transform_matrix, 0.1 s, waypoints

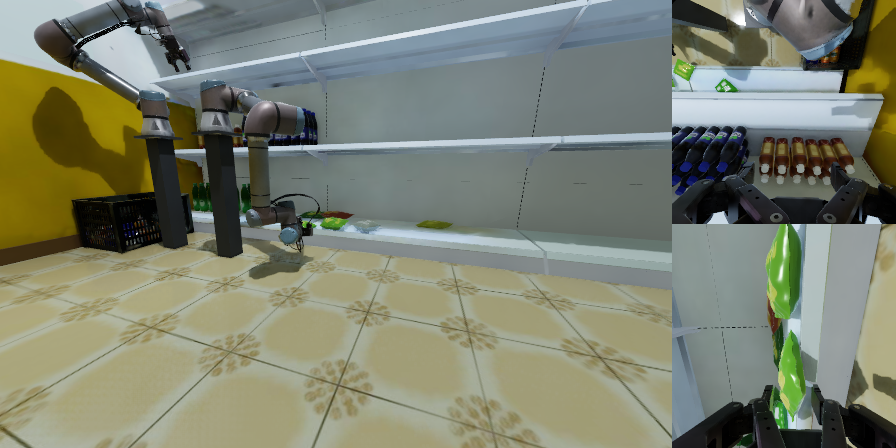R 201 -542 -943, 94 32 -11, -12 0 -99, 46. L 262 271 -36, 47 1 -88, 0 100 1, 88. Camera -991 -1208 -608, 91 35 -23, 36 -93 0
right matrix: 0.320 -0.119 0.940 0.201 -0.947 0.005 0.322 -0.542 -0.043 -0.993 -0.111 -0.943; gripper: 0.046
left matrix: -0.885 -0.003 0.467 0.262 0.004 1.000 0.014 0.271 -0.467 0.014 -0.884 -0.036; gripper: 0.088

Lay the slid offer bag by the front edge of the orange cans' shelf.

right matrix: 0.333 -0.036 0.942 0.216 -0.943 0.007 0.333 -0.535 -0.018 -0.999 -0.032 -0.954
